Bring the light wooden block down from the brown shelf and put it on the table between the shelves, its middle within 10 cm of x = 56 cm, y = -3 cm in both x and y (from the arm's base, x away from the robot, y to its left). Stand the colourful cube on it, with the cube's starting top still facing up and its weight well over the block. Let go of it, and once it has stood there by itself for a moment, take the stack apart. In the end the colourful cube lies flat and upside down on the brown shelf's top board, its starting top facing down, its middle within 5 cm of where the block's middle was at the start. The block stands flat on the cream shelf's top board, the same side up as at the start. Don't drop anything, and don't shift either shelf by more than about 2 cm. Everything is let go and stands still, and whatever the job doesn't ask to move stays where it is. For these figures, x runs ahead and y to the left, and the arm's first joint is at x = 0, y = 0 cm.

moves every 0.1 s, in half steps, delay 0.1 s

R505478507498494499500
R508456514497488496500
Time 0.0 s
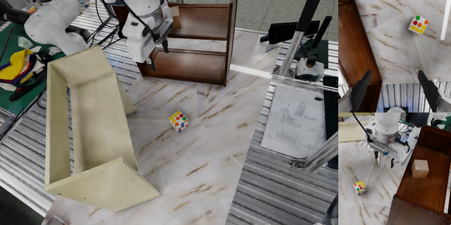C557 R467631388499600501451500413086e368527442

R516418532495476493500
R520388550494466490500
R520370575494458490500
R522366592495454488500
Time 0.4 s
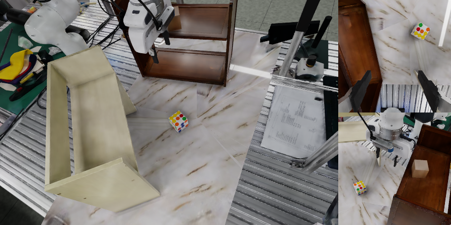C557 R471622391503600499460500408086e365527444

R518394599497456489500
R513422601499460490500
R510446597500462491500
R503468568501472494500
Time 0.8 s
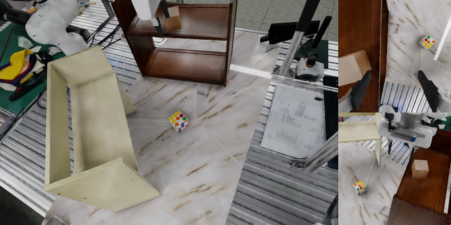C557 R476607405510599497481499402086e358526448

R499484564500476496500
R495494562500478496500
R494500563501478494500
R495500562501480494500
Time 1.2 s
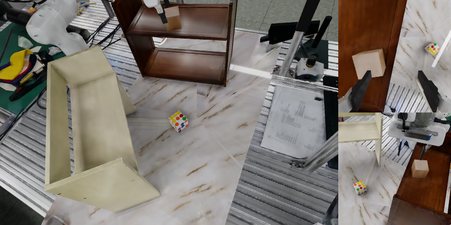C557 R478604415513599498492499400086e356526450

R495500550501484494500
R496500539499488493500
R496502532499490493500
R496504528501490494500
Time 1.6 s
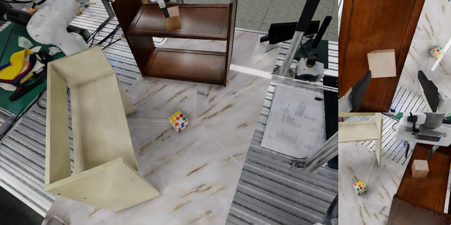C557 R479604422514599500499500400086e354527450

R494504527501490494500
R495502525501492494500
R495502525499492493500
R495502522499492493500
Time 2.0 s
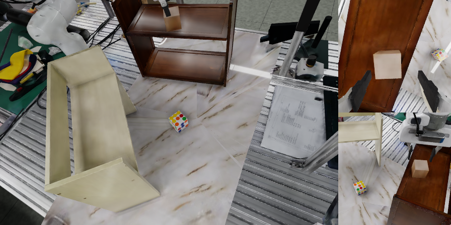C557 R479605425515599500503500400086e354527451

R492500518500494496500
R491498511500496496500
R492496510
R492496507
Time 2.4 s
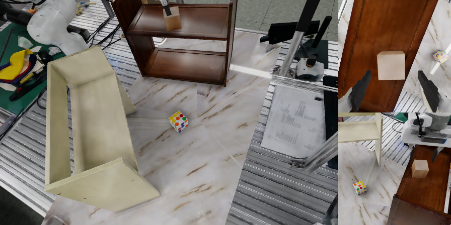C557 R479606426515599500504500400086e353527451

R492498507
R493498505
R494498503
R496498503
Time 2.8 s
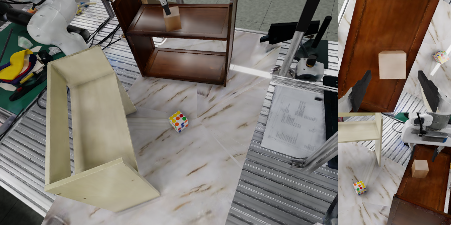C557 R479605427517599501505500400086e352527451

hold
hold
hold
R504502497
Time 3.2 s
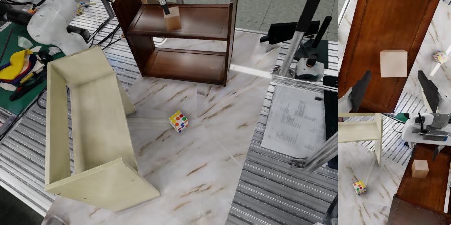C557 R478605427517598501506500400086e351527452

R504502497
R504502497
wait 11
R506520501
R510538503
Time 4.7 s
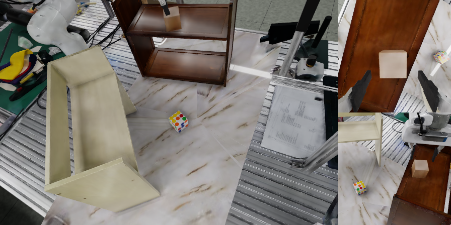C557 R478606427517598501506500400086e351527451

R510546503
R507552504
R503550504
R500544504
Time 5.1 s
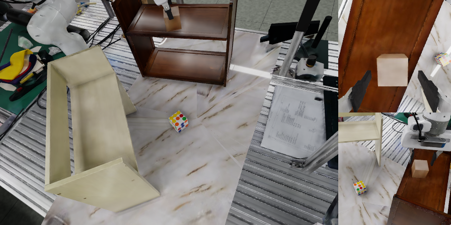C557 R480611427517599501506500400086e354527451

R498536503
R495530504
R495522504
R495520504
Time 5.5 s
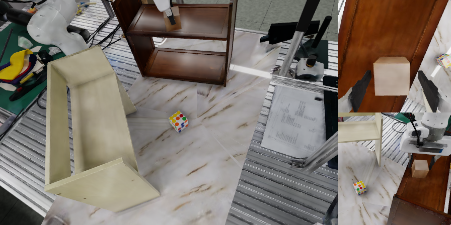C557 R481616427517599501506500400086e357526450

R495522504
R495524504
R495522504
R494518506500500500460
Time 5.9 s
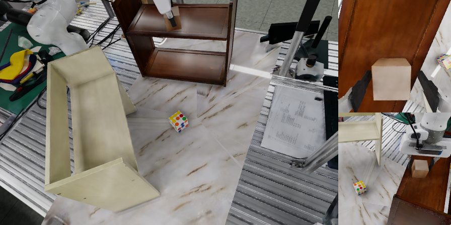C557 R482618427517599501506500400086e358526450

R493512505500500500460
R493508505500500500460
R491508504500500500460
R491508504500500500460
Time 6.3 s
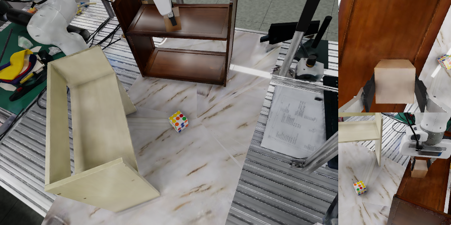C557 R482619427517599501506500400059e358526450

R491508504500500500460
R491508504
R491508504
R491508504
R491508504
R491508504
R491508504
R491508504
R491508504
R496482500
R500458496
R502446467501494498490
R506438439499490497490
R503442433501488498490
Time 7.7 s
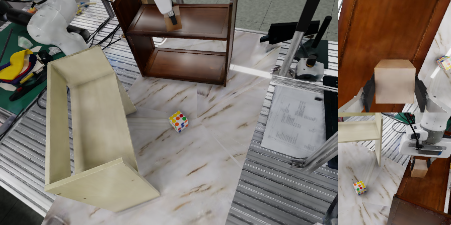C557 R483617426519598501507499400059e358526449

R503458421503486499490
R506472416503484499490
R509482409503480499490
R511488426503484502490
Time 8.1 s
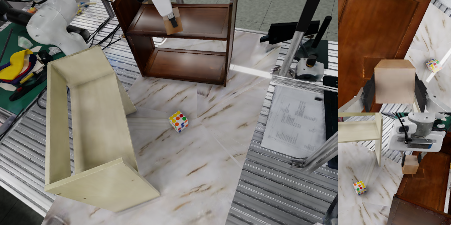C557 R483612414521598502514498401059e358526448

R518500427503484502490
R525510427503480502490
R529518420503478499490
R527516430503482499490
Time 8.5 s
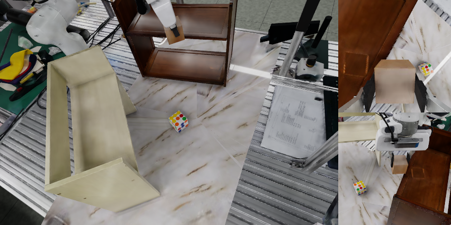C557 R484614403522597504523499403059e362527445

R532528431502482501490
R536538435500480500490
R541550434501478498490
R537542443501482498490
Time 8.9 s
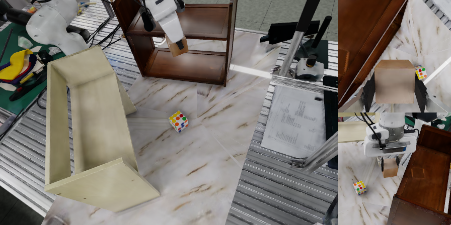C557 R486619395521597507531500405059e369527442

R536550444500484500490
R535554446499482502490
R537562445499480502490
R534550455500484500490
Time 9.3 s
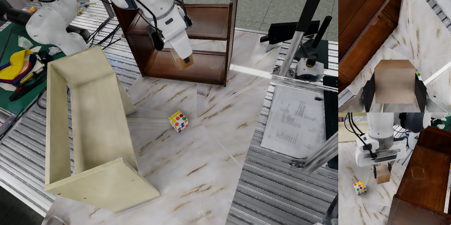C557 R488629388521597509539500408059e377529437

R533556452500484500490
R532560451497484501490
R532566447497482501490
R528554454497486501490
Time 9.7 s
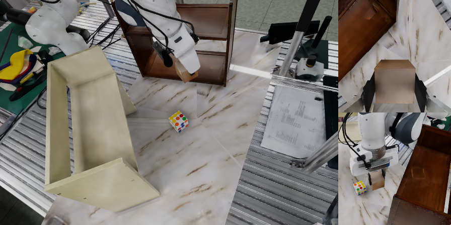C557 R491639382519598511547500412059e385532433

R528558454499486502490
R529562452499484502490
R530568450497482501490
R527556456497486501490
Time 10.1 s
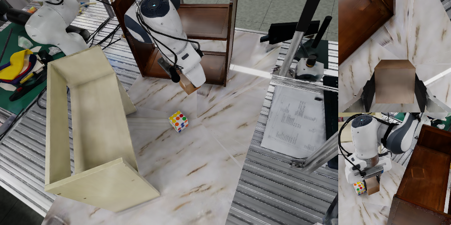C557 R492651376517598512554501416059e394537428

R529560457497486501490
R529564457499484502490
R530572455499484502490
R529558461497486501490
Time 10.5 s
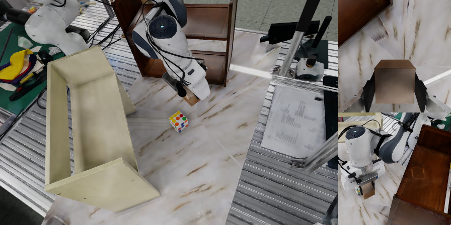C557 R493662371515598512560501420059e401542424

R529564461497488501490
R528564463498486499490
R528562465498486499490
R525548471500490500490
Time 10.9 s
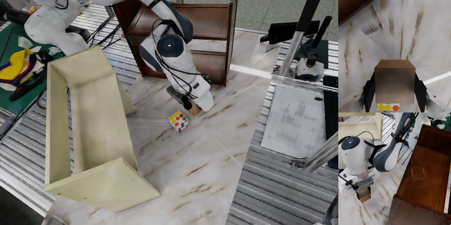C557 R494673366513598512565500424059e407548419

R524542477500494500490
R525534484
R523530488
R522526489499496497490
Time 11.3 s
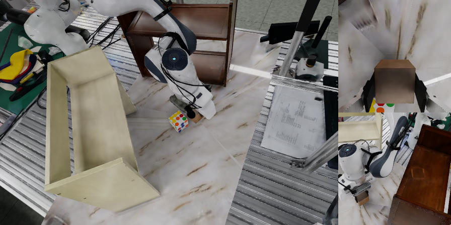C557 R494681363512599512567501426059e410553416

R521520491
R518510492
R518508492
R517508494
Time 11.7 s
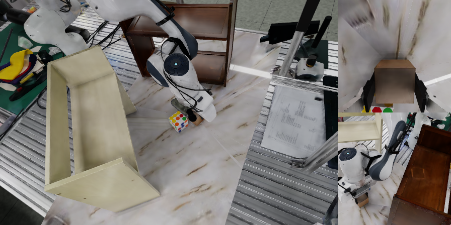C557 R495685363512599512568501426059e412555415

R519510495
R519512495
R519508495
R516504495
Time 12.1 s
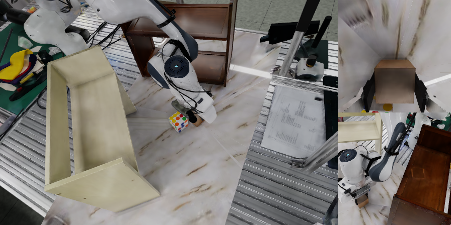C557 R495687363512599512568500426059e413556414

R516504495
R514504496
R514504496
R514504496
R514504496
R511504497
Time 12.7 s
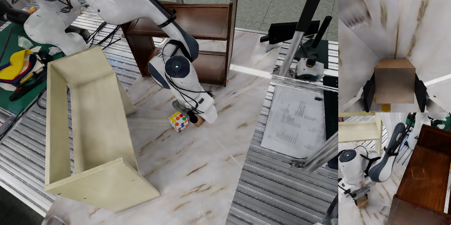C557 R496687362513599512568500426059e413557414

R505504498
R502504501
R499504502
R496504503
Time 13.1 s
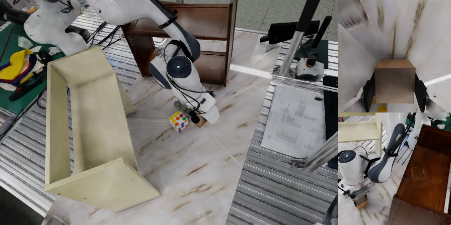C557 R498687362513598511568499427059e413558414

R496504503
R496504503502500501527
R496504503502500501527
R496504503501500503522
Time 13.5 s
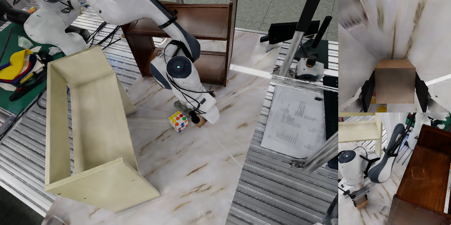C557 R498687362513598512568499427072e414558413

hold
R500490500
R500488500
R497490501
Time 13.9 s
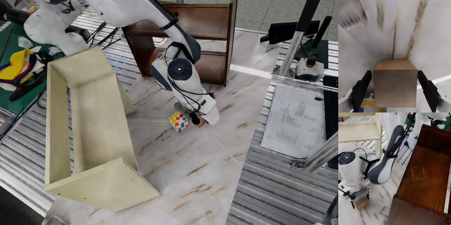C557 R497688362513598512568500427084e414559413

R493470501
R492452498
R483422493
R472400489
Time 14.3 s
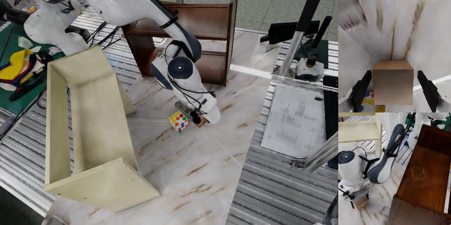C557 R499686362513598512568500427084e413557413

R443404484493506508500
R417418481490510513500
R406442489489512515500
R403460497489514516500
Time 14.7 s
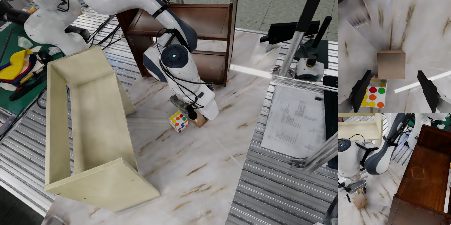C557 R495673357512599510567499426084e408551416

R413470504489512515500
R424474508489512515500
R437478511491510511500
R447480509492508510500
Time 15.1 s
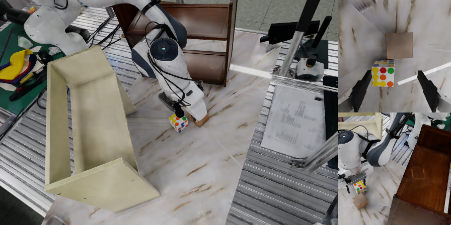C557 R485669355507600505564500423084e404546418

R453482510495508509500
R457484508495506509500
R459484507495506509500
R459484507493506508500
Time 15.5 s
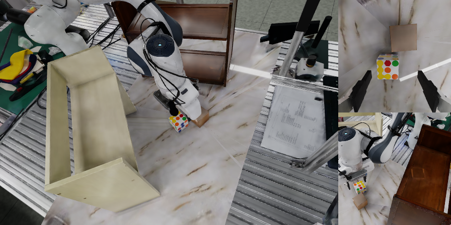C557 R481667355504600503562500421084e402544420

R461484508493506508500
R463486509494506506500
R469488510495504504500
R474490510497504505500
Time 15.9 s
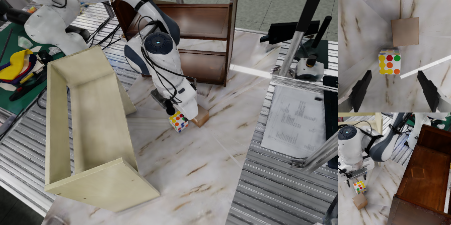C557 R478666354502600501561500420084e401543421

R478492511
R481492510
R481492510
R481492510
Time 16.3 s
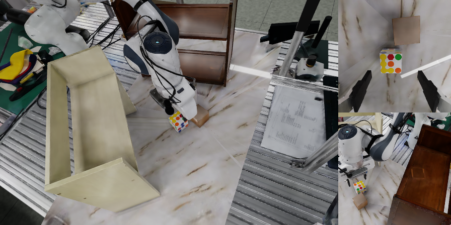C557 R477666354501600501560500420084e400543421

R483492509
R489492508
R493496505
hold
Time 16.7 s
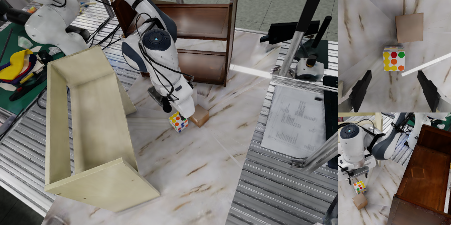C557 R475665355500600500559501420084e399542422

hold
R502502497
R504502497
R504502497
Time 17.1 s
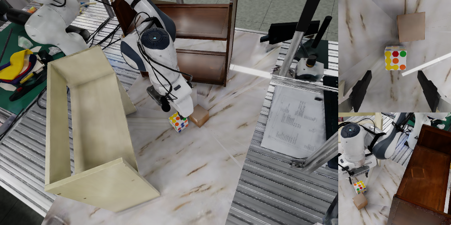C557 R475665356499600500559501419084e399542422

R504502497
R504502497
R504502497
R504502497
R504502497
R504502497
R504502497
R504502497
R504502497
R504502497
R504502497
R504526497
R504548497
R504574497
R505584498
R505582498
R506560501
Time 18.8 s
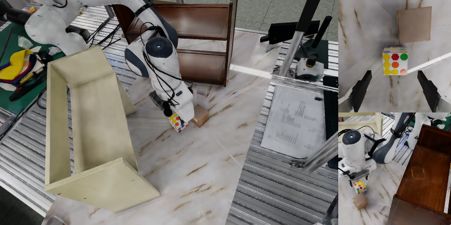C557 R474674355498600499559501420084e403544421

R507546499
R508536498501500494500
R508532498502500492500
R507530499504500493500
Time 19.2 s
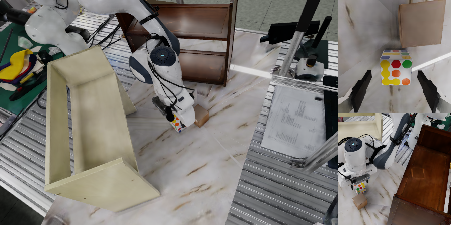C557 R474681356497600498560500420084e406548419

R505528498503500495500
R505520498503500495500
R507520499503500495500
R507520499503500495500
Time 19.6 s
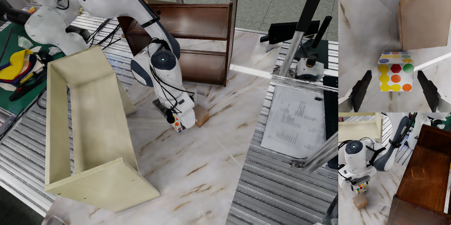C557 R474684356497600498559500420084e408549418

R507522499503500495500
R507520499503500495500
R508516498504500493460
R508510498504500493460
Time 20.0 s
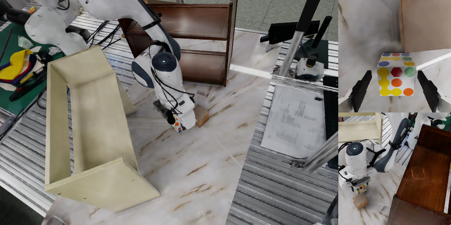C557 R474687356497600498560500420077e408550418

R506506497504500493460
R506504497505500496460
R506504497505500496460
R505506498502500497460
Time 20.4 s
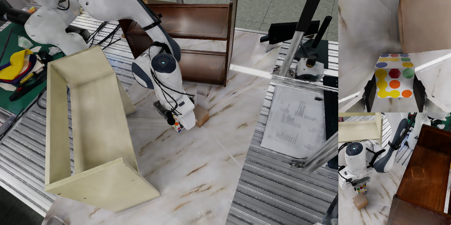C557 R475687356498600499559500420055e408551417

R504506500
R502506501
R502506501
R502506501
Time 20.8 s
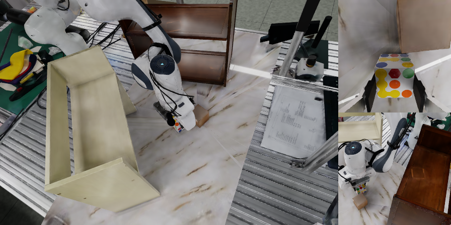C557 R475687355500600500559500420055e408551417

R502506501
R502506501
R502506501
R502506501
R500480500
R498454499
R495414488501496498490
R491378479503492499490
R511372488504488500490
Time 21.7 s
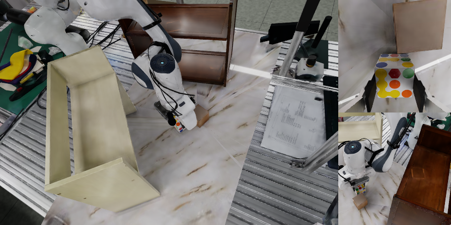C557 R477684354501600499560499420055e407550417

R531382501503488502490
R549404516503488502490
R557442529502490505490
R551468531501490507490
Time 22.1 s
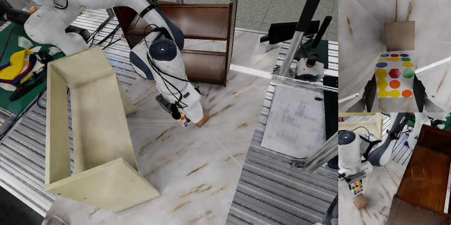C557 R482671352504600501564498423055e404547418

R544484527498494508490
R535494519497496510490
R524494514497500510490
R517494510497500510490
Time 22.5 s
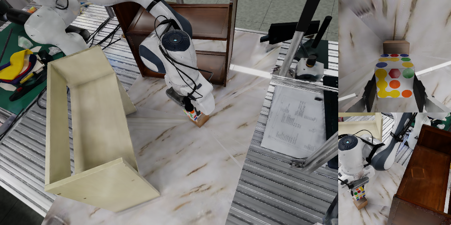C557 R492669358505600502568498427055e407548419

R512490507497502510490
R510488506497502510490
R508488507497502510490
R508488507497502510490
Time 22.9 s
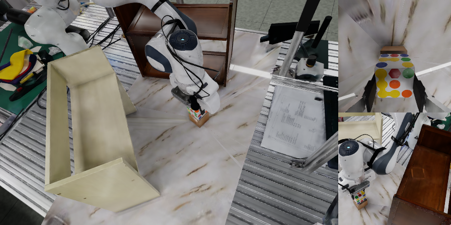C557 R495670359504600502569498427055e409550419

R508488507497502510490
R503488506497502510490
R498486503497502510490
R495484502495504509490
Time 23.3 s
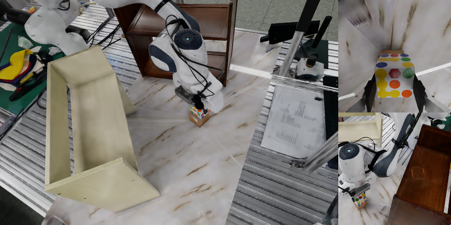C557 R498671360504600502569499428055e410552419

R491482500495504509490
R489480499495504509490
R489480499495502509490
R489480499497502510490
